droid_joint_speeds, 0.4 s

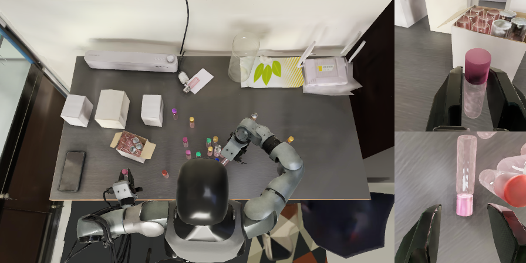R joints -78 -51 73 17 2 -19 77, 260 -103 50, -22 17 -96, 62 78 0, 38. L joints 17 82 -61 -8 -30 -75 66, 157 293 82, 95 23 -20, 24 -97 0, 18. Camera -31 16 1053, 35 2 -94, 4 -100 -1

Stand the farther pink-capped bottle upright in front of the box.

[0.07, 0.13, 0.05, 0.22, -0.10, -0.07, -0.14, 0.55, -0.07, -0.10, -0.04, 0.10, -0.07, 0.03, -0.08, 0.86]
